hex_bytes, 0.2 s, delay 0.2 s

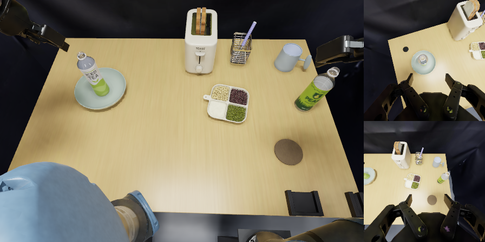R 310 318 296, 2 88 48, 100 -1 -3, 87. L -363 405 455, 14 92 36, 94 0 -35, 88. Camera 740, -2 89 46, 100 2 0

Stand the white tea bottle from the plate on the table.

8008008008008008000068577A99317CA7D688B000
